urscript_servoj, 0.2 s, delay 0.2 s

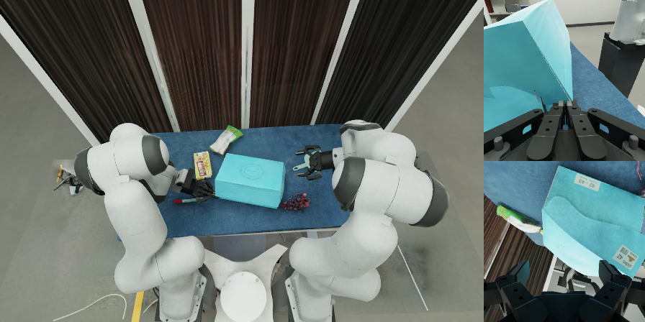R joints -23 5 3 -141 64 109 -27, 446 -215 197, 14 85 -50, -96 0 -26, 85. L joints 21 24 -7 -143 -60 109 121, 348 141 76, -16 -91 -39, -98 17 -1, 1. Camera -149 8 1164, 53 2 -85, 2 -100 0
servoj([-0.4090, 0.0815, 0.0458, -2.4680, 1.1091, 1.9017, -0.4767]) # right
rq_move(0) # right
servoj([0.3612, 0.4179, -0.1139, -2.4899, -1.0442, 1.9005, 2.1175]) # left
rq_move(252) # left

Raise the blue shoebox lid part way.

servoj([0.4075, 0.2267, -0.1122, -2.4932, -1.0207, 1.6487, 1.9697]) # left
rq_move(255) # left
